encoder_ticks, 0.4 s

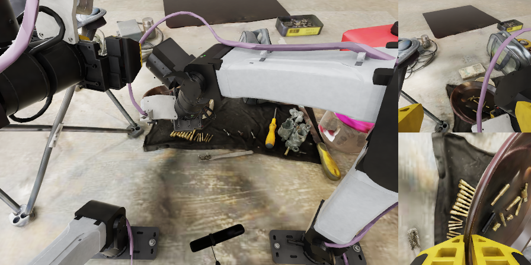R joints 54 97 78 -44 10 -49, 264 86 147, 40 26 -88, 89 12 44, 4. L joints -11 37 68 -50 3 1, 207 181 380, 92 -23 -32, -25 -97 0, 79. Camera -106 25 567, 61 3 -79, 3 -100 -1
2667,3151,2937,1546,2164,1494,4,1918,2465,2825,1479,2077,2059,79

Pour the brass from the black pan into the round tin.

2593,3143,2978,1560,2007,1511,0,1918,2465,2825,1479,2077,2059,80
